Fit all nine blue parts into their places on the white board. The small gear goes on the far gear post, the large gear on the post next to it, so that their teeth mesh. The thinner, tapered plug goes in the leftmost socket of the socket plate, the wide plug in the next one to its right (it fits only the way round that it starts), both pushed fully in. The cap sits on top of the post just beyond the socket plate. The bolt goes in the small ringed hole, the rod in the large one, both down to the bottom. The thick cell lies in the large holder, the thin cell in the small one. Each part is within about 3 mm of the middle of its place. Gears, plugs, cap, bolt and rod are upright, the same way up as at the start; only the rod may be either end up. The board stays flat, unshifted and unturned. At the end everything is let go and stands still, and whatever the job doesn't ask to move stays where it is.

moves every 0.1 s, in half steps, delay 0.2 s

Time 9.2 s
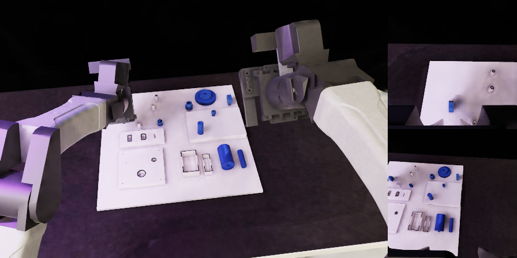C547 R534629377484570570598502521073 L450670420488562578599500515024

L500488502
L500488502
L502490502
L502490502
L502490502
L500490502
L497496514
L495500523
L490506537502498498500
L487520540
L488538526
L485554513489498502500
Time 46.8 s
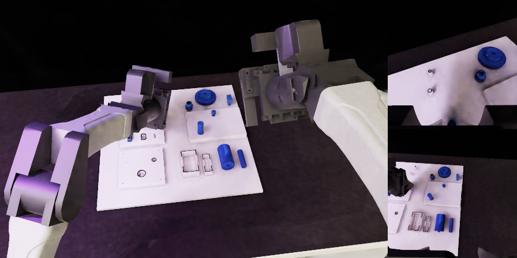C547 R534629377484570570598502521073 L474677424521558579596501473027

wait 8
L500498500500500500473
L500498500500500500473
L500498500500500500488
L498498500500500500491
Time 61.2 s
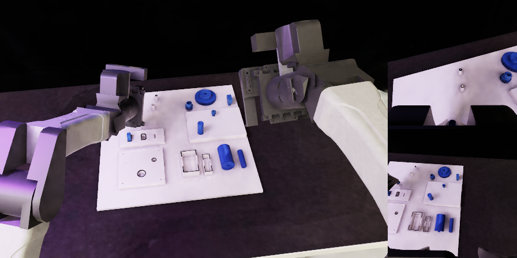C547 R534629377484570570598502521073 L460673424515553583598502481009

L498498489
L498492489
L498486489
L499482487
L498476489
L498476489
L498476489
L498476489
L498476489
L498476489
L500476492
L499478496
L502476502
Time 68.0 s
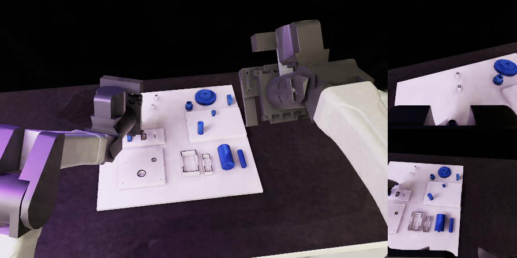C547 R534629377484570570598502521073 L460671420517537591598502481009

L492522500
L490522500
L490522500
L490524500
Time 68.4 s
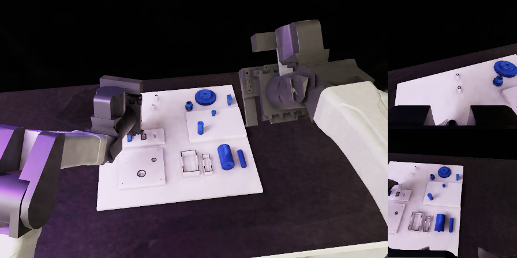C547 R534629377484570570598502521073 L460670420517537592598502481009

L494522499
L494522499
L494522499
L494522499
L494522499
L494520499
L496518499
L500510500
hold
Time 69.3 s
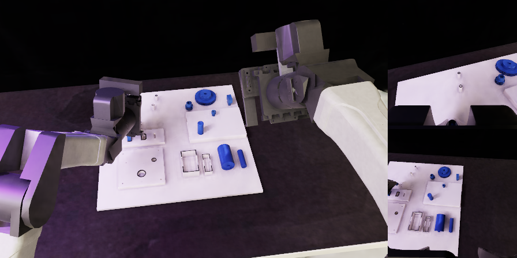C547 R534629377484570570598502521073 L460673420517538591598502481009

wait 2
L502500502
hold
L501502504
L501502506
L501502506
L500502508
L500504508
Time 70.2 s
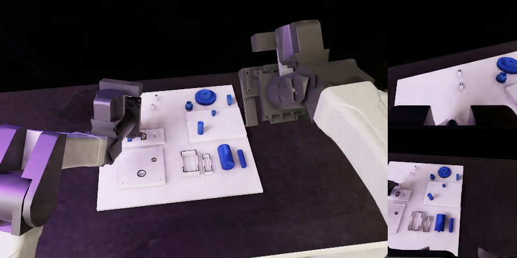C547 R534629377484570570598502521073 L459673420516538591598502481009

L500504508
L501506506
L499508506
L499508506494498501491
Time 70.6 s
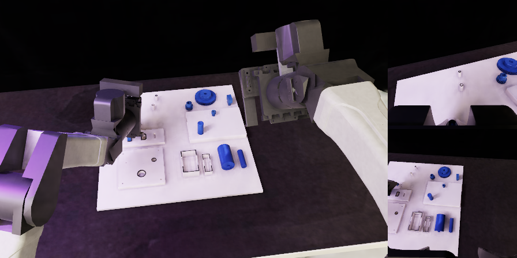C547 R534629377484570570598502521073 L460673421516537591598502481009

L499508506489498502491
L499508504487498501491
L502504502485500501491
L502504502485500501491
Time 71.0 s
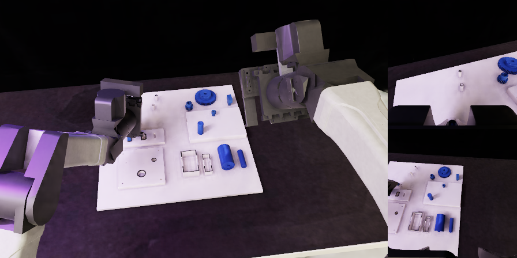C547 R534629377484570570598502521073 L460674421516539591598502481009

L500504502483500502491
L500504502483498502491
L500504502483498502491
L500504502485498501491
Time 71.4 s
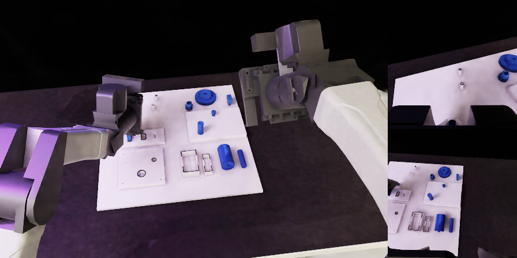C547 R534629377484570570598502521073 L460674421516545588598502481009

L500506502485500501491
L500506502485500501491
L500506502485500503491
L500506502487498501491
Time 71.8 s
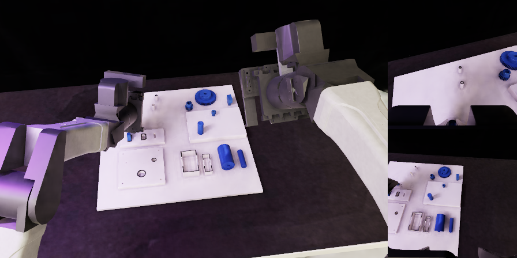C547 R534629377484570570598502521073 L460674422515550585598502481009

L498506500489498502491
L500506500492498500491
L500506500494498501491
L500506500
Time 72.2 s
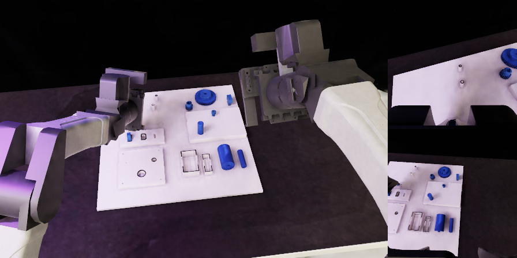C547 R534629377484570570598502521073 L460674422515554583598502481009

L500508500
L500506500
L500506500
L500506500
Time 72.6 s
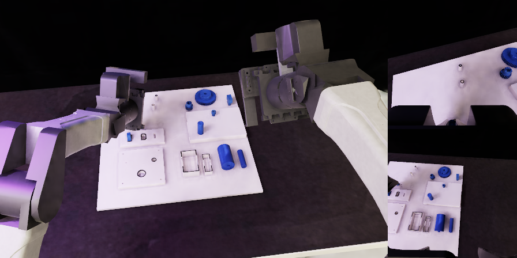C547 R534629377484570570598502521073 L460674422515555582598502481009

L500506500
L500506500
L500506500
L500506500
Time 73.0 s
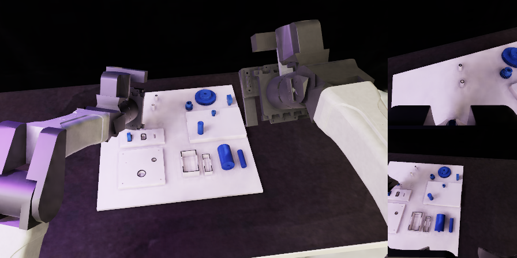C547 R534629377484570570598502521073 L460674422514556582598502481009

L500506500
L500506500
L498506500
L498506500
L500504500500500500516
L500500500500500500516
L500498498500500500515
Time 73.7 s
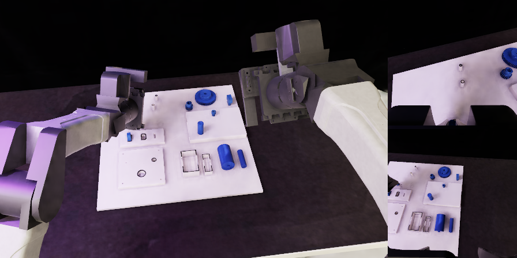C547 R534629377484570570598502521073 L460674422514556582598502482010

L502480500
L502456498504502499500
L501446494507502497500
R493512503500500500473 L501434494507502497500
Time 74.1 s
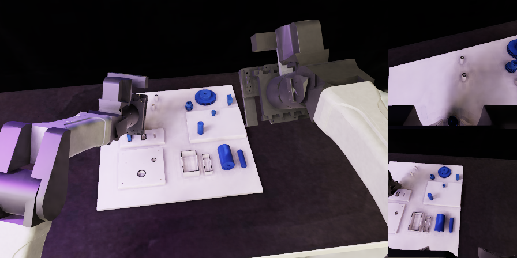C547 R534629377484570570598502521073 L459679421513558580598502482025

R487526503500502500473 L501422494507502497500
R476552509500502500486 L501410494507502497500
R464572513500504500508 L503396497509502498500
R472556516502506498500 L503394497509502498500
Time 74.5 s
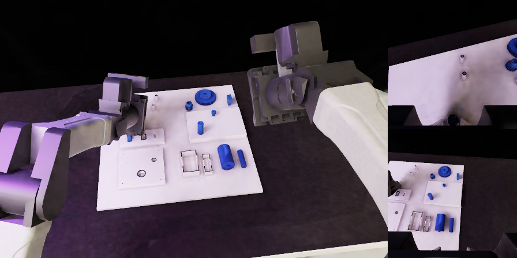C547 R532632377483571569598502522047 L459680421513559579598502482025

R472556525506510499500 L502380498511502498500
R470560532508512500500 L504368501513502497500
R471562529508512500500 L503364503515502497500
R467570528506512499500 L498348498515502495500
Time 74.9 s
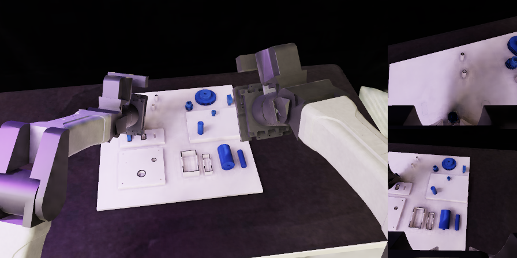C547 R528642377484571568598502522046 L459679419512562577598502482025

R480542526508510500500 L498358498515502495500
R475548529508510500500 L492348490515500495500
R480538528508510502500 L492356490515500495500
R475548523506510501500 L476356470511496496500
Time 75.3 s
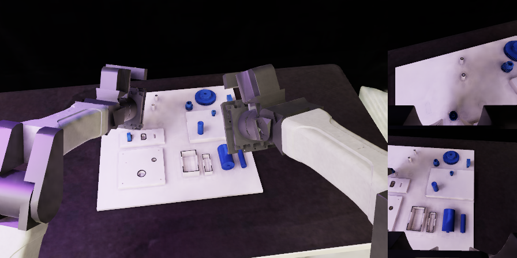C547 R524651379486572568598501520046 L459672419512562577598502483025

R475554519504510499500 L462356457509492496500
R482542517506508499500 L460366457509490496500
R486542515506508499500 L451382442507488495500
R491540514506508501500 L446408427501488496500
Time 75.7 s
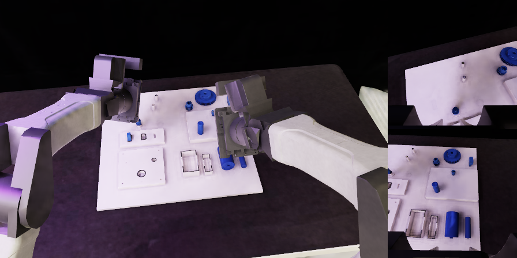C547 R520659380487572569598500518046 L456661416511562578599502485025

R491538514506506501500 L451432424497488497500
R494538509504506501500 L448434421495488497500
R494536507504504499500 L444430420497486497500
R494530507504504499500 L448428421498488498500
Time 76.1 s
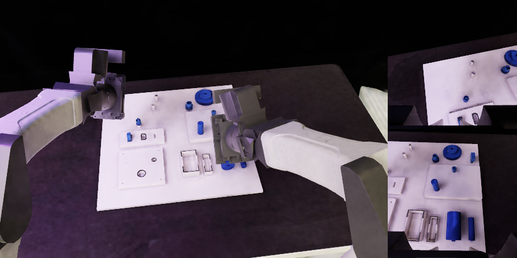C547 R519664381488571569599501517046 L448656408506564577600501492025

R494524507 L444424418501486496500
R496516507 L443424416501486496500
R499510506 L443430412499486496500
R499512504 L444432410497486497500
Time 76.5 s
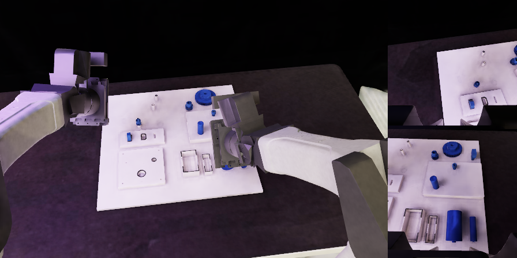C547 R519666382488570570599501516046 L440652398501568574600501499025

R500512502 L444436408497486497500
R500514502 L445440404497486497500
R500512500 L462448422498490498500
R500510498 L460450422498490498500
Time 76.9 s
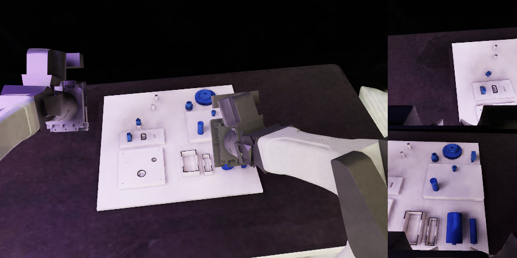C547 R519666382488570571599500516046 L431648388495571570600500507025

L458452419497490497500
L452452408495488497500
L462452422498492498500
L473454429500494498500
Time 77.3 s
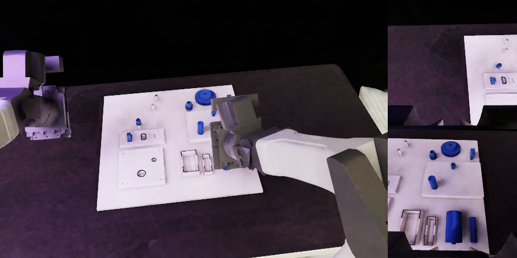C547 R519668382490570571599500515046 L423645379490574567599501514025

L481460435500496498500
L481464437498496498500
L480464440
L485464446502498498500
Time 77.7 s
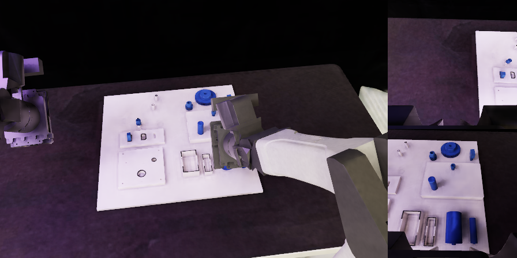C547 R519668382490569571599500515046 L418643373487576564598501518025

L494464454
L497466456505502497500
L497466458
L495466458505502497500
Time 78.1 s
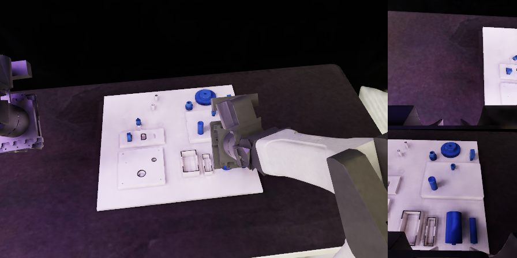C547 R519668382490569571599500515046 L416642370485577562598501521025

L495464458504502499500
L498466461
L503466466506504499500
L505466468506504499500
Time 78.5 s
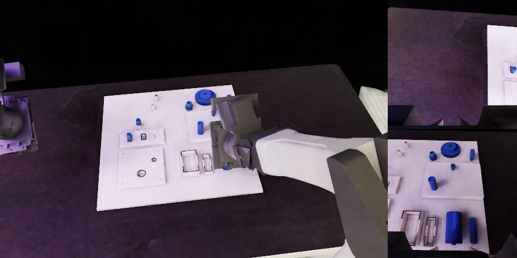C547 R519668382490569571599500515046 L413642367484578560597501524025

L506466471506506499500
L508466473508506500500
L507466475509506498500
L507466477509506498500
